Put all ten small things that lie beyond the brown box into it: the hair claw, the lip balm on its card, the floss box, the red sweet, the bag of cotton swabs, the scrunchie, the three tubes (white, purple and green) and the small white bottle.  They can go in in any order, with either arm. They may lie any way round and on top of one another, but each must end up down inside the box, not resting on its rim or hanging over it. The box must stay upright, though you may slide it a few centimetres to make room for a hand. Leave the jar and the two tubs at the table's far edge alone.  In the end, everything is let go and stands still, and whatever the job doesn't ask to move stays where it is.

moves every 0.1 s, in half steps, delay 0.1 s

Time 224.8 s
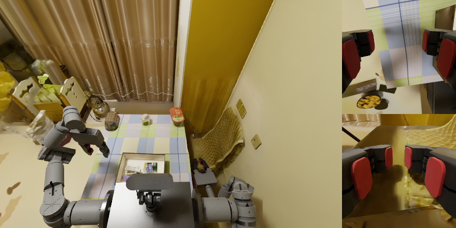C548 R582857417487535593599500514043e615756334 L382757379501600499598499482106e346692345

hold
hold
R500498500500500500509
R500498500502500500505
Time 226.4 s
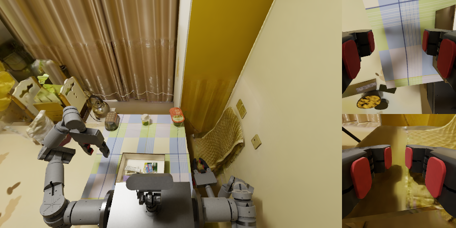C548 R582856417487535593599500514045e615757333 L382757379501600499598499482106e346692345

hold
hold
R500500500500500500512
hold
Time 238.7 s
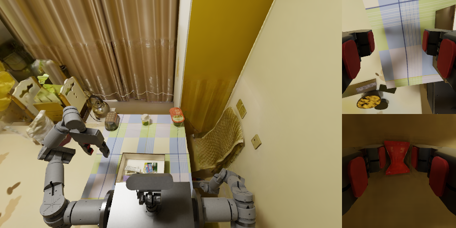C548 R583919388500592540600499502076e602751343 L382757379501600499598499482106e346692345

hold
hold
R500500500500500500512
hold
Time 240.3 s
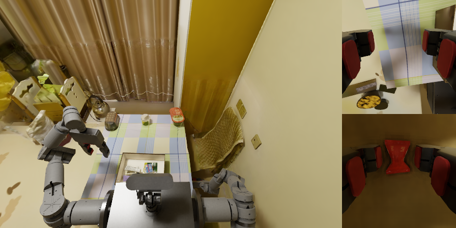C548 R583919387500592540600499502076e602751343 L382757379501600499598499482106e346692345

hold
R500500500500500500508
hold
hold
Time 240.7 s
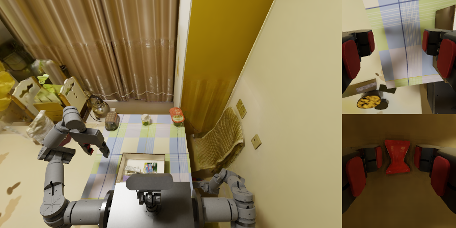C548 R583919387500592540600499502062e602751343 L382757379501600499598499482106e346692345

R500500500500500500507
hold
hold
R500500500500500500507
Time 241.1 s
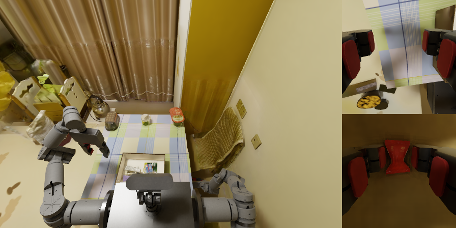C548 R583919387500592540600499502075e602751343 L382757379501600499598499482106e346692345

R500500500500500500505
hold
R500500500500500500507
R500500502500500500507
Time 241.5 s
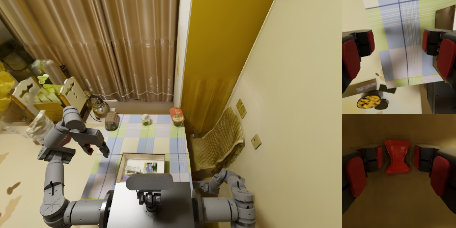C548 R583919387500592540600499502076e602751343 L382757379501600499598499482106e346692345

hold
R500500500500500500506
R500500500500500500506
hold
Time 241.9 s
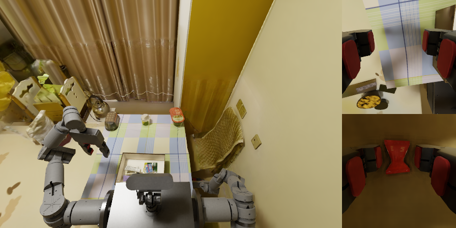C548 R583919387500592540600499502071e602751343 L382757379501600499598499482106e346692345

R500500500500500500506
R500500500500500500508
hold
R500500500500500500505
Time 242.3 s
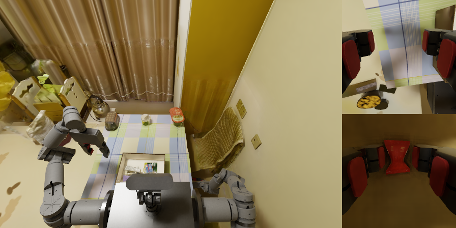C548 R583919387500592540600499502070e602751343 L382757379501600499598499482106e346692345

R500500498500500500508
hold
hold
R500500500500500500508
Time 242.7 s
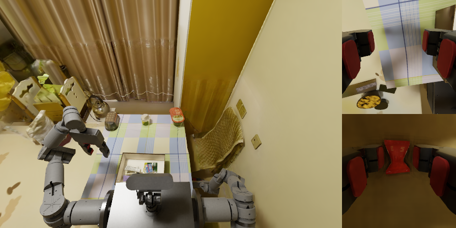C548 R583919387500592540600499502077e602751343 L382757379501600499598499482106e346692345

hold
hold
R500500500500500500508
hold
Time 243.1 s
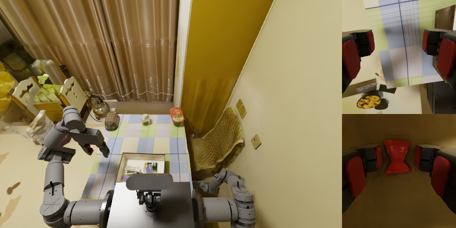C548 R583919387500592540600499502073e602751343 L382757379501600499598499482106e346692345

hold
R500500500500500500508
hold
hold
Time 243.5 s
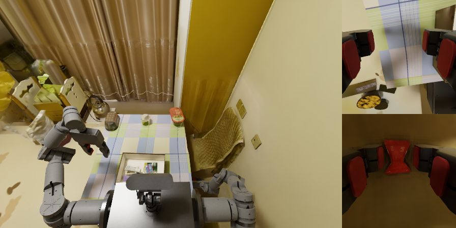C548 R583919387500592540600499502067e602751343 L382757379501600499598499482106e346692345

R500500500500500500509
hold
hold
R498500500500500500509
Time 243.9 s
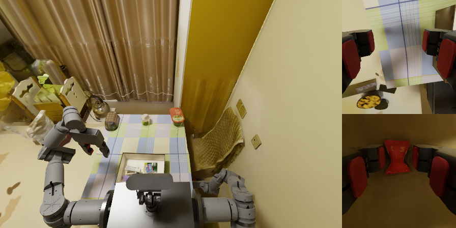C548 R583919387500592540600499502071e602751343 L382757379501600499598499482106e346692345

hold
hold
R500500500500498500509
hold
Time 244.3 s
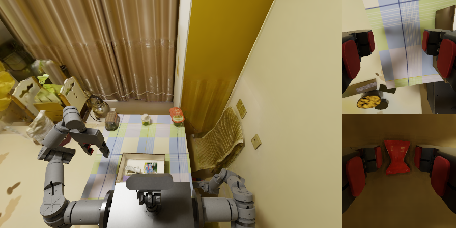C548 R583919387500592540600499503073e602751343 L382757379501600499598499482106e346692345

hold
R502500500500502500510
hold
hold
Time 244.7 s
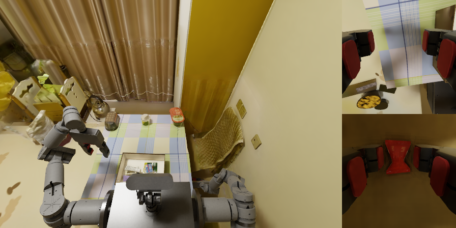C548 R583919387499592540600499503067e602751343 L382757379501600499598499482106e346692345

R500500500500500500509
hold
R499500504
R497500505500500500510
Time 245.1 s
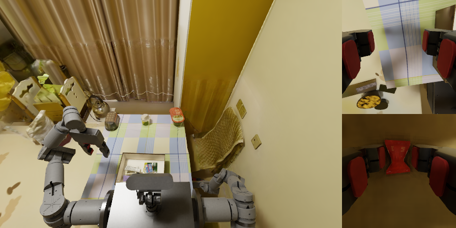C548 R583919387499592540600499503077e602751343 L382757379501600499598499482106e346692345

R497500505
R497500505
R497500505500500500509
R496500507
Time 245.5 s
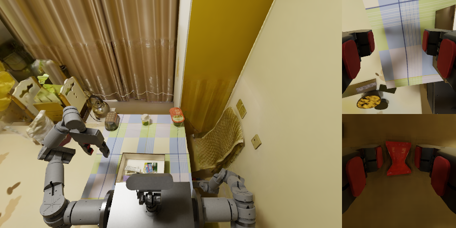C548 R583919388500592540600499503073e601751343 L382757379501600499598499482106e346692345

R499500504
R500500502500500500505
hold
hold
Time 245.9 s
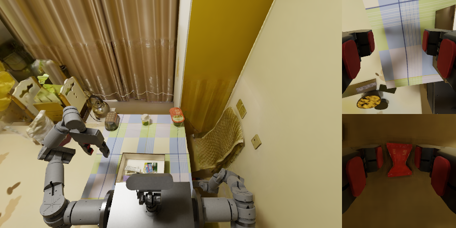C548 R582919389500592540600499503071e601751343 L382757379501600499598499482106e346692345

hold
hold
hold
hold
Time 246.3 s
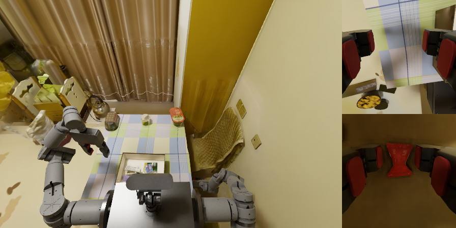C548 R582919389500592540600499503072e601751343 L382757379501600499598499482106e346692345

hold
R500500500500500500505
hold
hold
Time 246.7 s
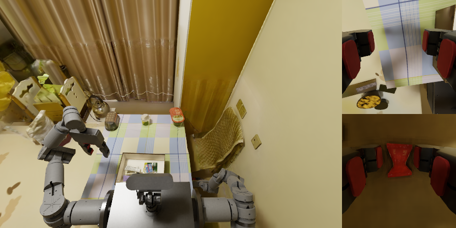C548 R582919389499592540600499503069e601751343 L382757379501600499598499482106e346692345

R500500500500500500508
hold
hold
R500500500500500500507
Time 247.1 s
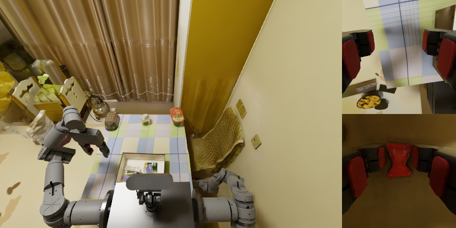C548 R582919389499592540600499503070e601751343 L382757379501600499598499482106e346692345

hold
hold
R500500500500500500505
hold
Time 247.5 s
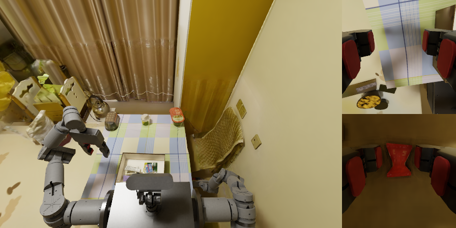C548 R582919389499592540600499503076e601751343 L382757379501600499598499482106e346692345

hold
R500500500500500500506
R500500500500500500506
hold
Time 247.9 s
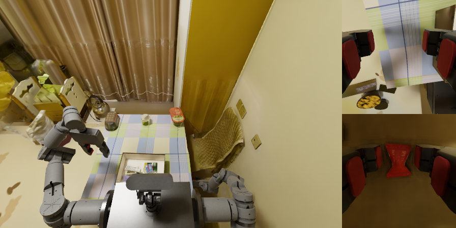C548 R582919389499592540600499503070e601751343 L382757379501600499598499482106e346692345

R500500500500500500506
R500500500500500500507
hold
R500500500500500500505
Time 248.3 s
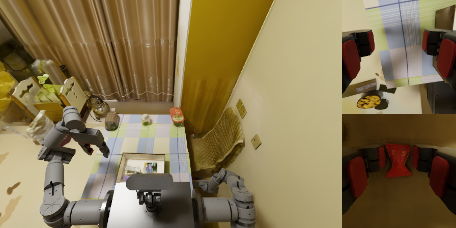C548 R582919389499592540600499503072e601751343 L382757379501600499598499482106e346692345

R500500500500500500507
hold
hold
R500500500500500500507
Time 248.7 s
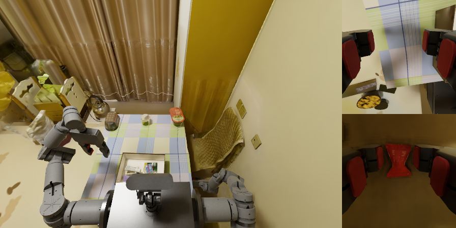C548 R582919389499592540600499503077e601751343 L382757379501600499598499482106e346692345

hold
R500500500500500500505
R500500498500500500508
hold
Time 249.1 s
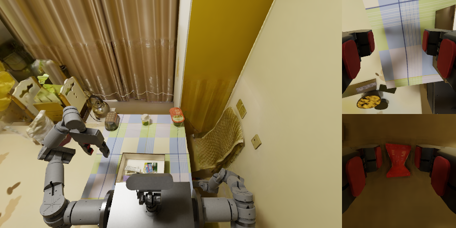C548 R582919389499592540600499503071e601751343 L382757379501600499598499482106e346692345

R500500500500498500506
R500500500500500500508
hold
R500500500500500500505
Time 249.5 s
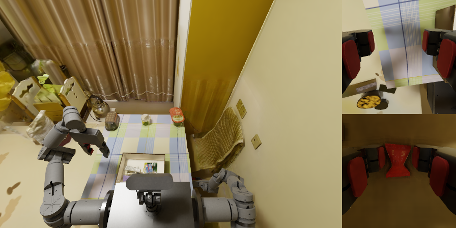C548 R582919389499592540600499503071e601751343 L382757379501600499598499482106e346692345

R500500500500500500507
hold
R500500500500500500506
R500500500500500500508
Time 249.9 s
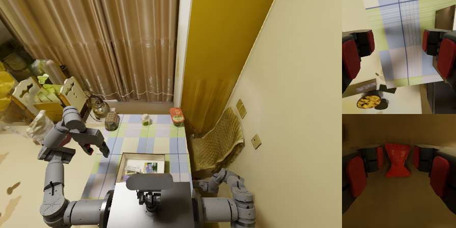C548 R582919389499592540600499503073e601751343 L382757379501600499598499482106e346692345

hold
R500500500500500500506
R500500500500500500507
hold
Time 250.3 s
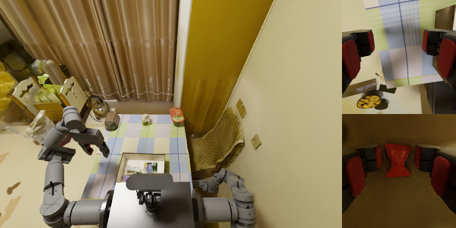C548 R582919389499592540600499503071e601751343 L382757379501600499598499482106e346692345

R500500500500500500506
R500500500500500500508
hold
R500500500500500500505
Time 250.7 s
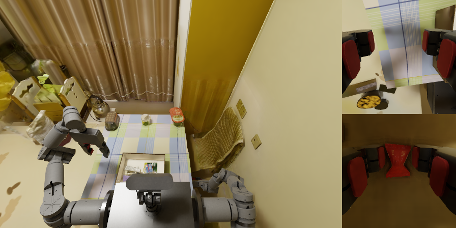C548 R582919389499592540600499503072e601751343 L382757379501600499598499482106e346692345

R500500500500500500507
hold
R502502500500500500486
R502502500500500500490
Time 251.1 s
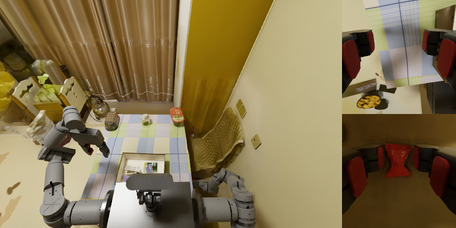C548 R582919389499592540600499503052e601751343 L382757379501600499598499482106e346692345

R500500500500500500508
R500502500
R500502500500500500508
R500502498500500500508
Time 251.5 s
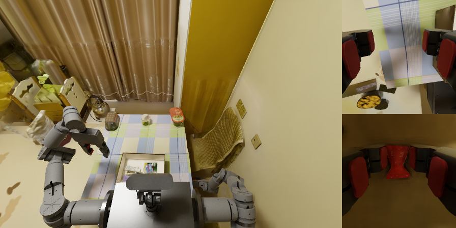C548 R583919389500592540600499502059e601751343 L382757379501600499598499482106e346692345

hold
hold
R500500502500500500507
hold
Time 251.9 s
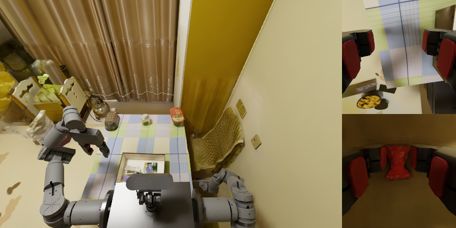C548 R583920389500592540600499502056e601752343 L382757379501600499598499482106e346692345

hold
hold
R500500498500500500507
hold
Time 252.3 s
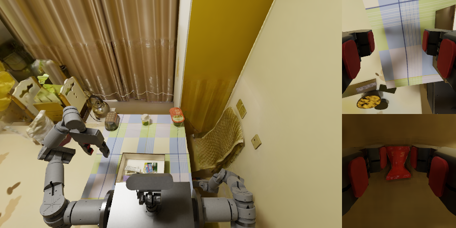C548 R582920390500592540600499503056e601752343 L382757379501600499598499482106e346692345

hold
R500500500500500500506
R500500500500500500506
hold
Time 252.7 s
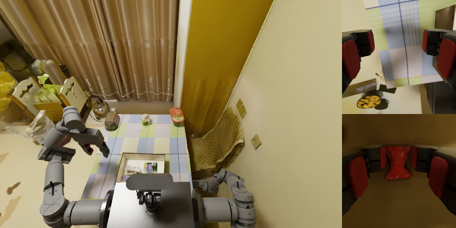C548 R582920390500592540600499503056e601752343 L382757379501600499598499482106e346692345

hold
R500500500500500500508
hold
hold
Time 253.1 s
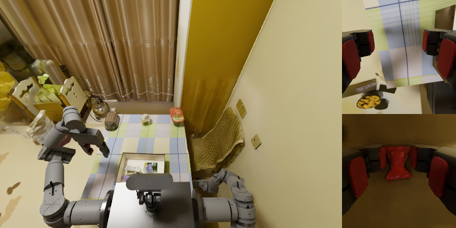C548 R582920390499592540600499503053e601752343 L382757379501600499598499482106e346692345

R500500500500500500505
R500500500500500500509
hold
hold
